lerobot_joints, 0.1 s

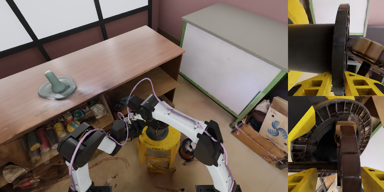R joints 51 124 118 -80 29 -30, 336 -25 219, 41 -25 -87, 88 -13 45, 51. L joints -30 110 30 67 29 -84, 328 26 158, 49 -85 -19, 10 -16 98, 15. Camera -61 23 905, 62 2 -78, -1 -100 -3
{"right_j1.pos": 50.8, "right_j2.pos": 123.9, "right_j3.pos": 117.7, "right_j4.pos": -79.5, "right_j5.pos": 28.9, "right_j6.pos": -29.5, "right_grip.pos": 55, "left_j1.pos": -30.1, "left_j2.pos": 109.7, "left_j3.pos": 30.3, "left_j4.pos": 67.0, "left_j5.pos": 29.1, "left_j6.pos": -84.3, "left_grip.pos": 16}

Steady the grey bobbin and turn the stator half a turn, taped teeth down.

{"right_j1.pos": 49.2, "right_j2.pos": 109.2, "right_j3.pos": 99.5, "right_j4.pos": -63.3, "right_j5.pos": 22.9, "right_j6.pos": -36.3, "right_grip.pos": 55, "left_j1.pos": -30.1, "left_j2.pos": 109.7, "left_j3.pos": 30.3, "left_j4.pos": 67.0, "left_j5.pos": 29.1, "left_j6.pos": -84.3, "left_grip.pos": 0}
